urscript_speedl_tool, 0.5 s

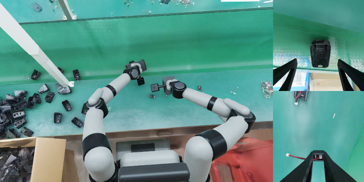R 172 1065 406, -4 98 18, -17 -18 97, 19. L -28 1079 562, -17 83 53, -95 1 -33, 75. Camera 1120, -1 94 34, 100 1 0

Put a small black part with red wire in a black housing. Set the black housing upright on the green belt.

speedl(in_tool([0.081, 0.090, 0.020, -0.16, 0.02, -0.07]), a=5) # right
rq_move(222) # right
speedl(in_tool([-0.058, 0.115, -0.035, 0.08, 0.07, 0.14]), a=5) # left
rq_move(41) # left
